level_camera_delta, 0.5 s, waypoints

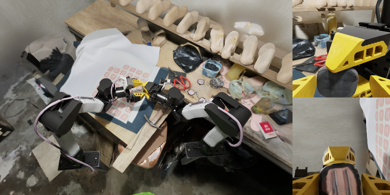R -19 686 438, -83 3 56, 3 100 -2, 46. L -32 684 432, 98 1 19, 19 -2 -98, 60. Camera 864, -1 87 49, 100 1 0

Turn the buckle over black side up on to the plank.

R500500500500500500496 L499501505500497500499
